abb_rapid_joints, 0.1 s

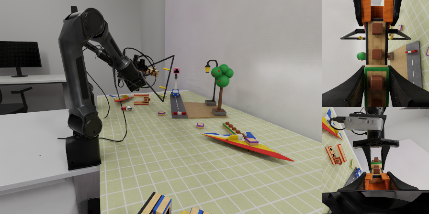R joints 31 88 -34 -47 -65 -50, 261 25 230, 34 94 4, 19 -10 98, 40. L joints -6 71 -33 71 -45 30, 303 100 230, 64 -75 -20, -19 11 -98, 31. Camera 32 -842 319, 35 89 -28, 93 -36 1
T_ROB_R: MoveAbsJ [31.3,88.4,-34.4,-46.5,-64.6,-49.6], vmax, fine, tool0;
T_ROB_R: g_MoveTo 40.1;
T_ROB_L: MoveAbsJ [-6.1,71.4,-32.7,70.5,-45.3,30.3], vmax, fine, tool0;
T_ROB_L: g_MoveTo 31.3;

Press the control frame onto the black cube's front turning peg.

T_ROB_R: MoveAbsJ [32.9,90.0,-37.2,-45.6,-62.6,-50.4], vmax, fine, tool0;
T_ROB_R: g_MoveTo 0.0;
T_ROB_L: g_MoveTo 0.0;
